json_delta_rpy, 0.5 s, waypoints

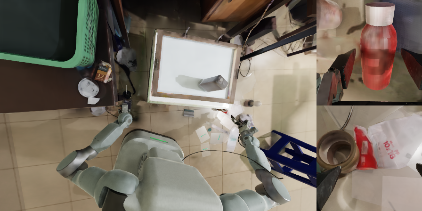R 451 -695 156, 57 -9 -82, -17 -99 0, 100. L 180 378 44, 7 22 -97, 29 -94 -19, 61. Camera 344 249 1089, -3 -17 -99, 32 -94 15

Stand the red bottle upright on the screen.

{"right": {"position": {"x": 0.3, "y": 0.2, "z": 0.1}, "rotation": {"roll": 0.0, "pitch": 0.1, "yaw": 0.1}, "grip": 1.00}, "left": {"position": {"x": 0.7, "y": 3.8, "z": -8.8}, "rotation": {"roll": 0.4, "pitch": 0.0, "yaw": -0.4}, "grip": 0.00}}
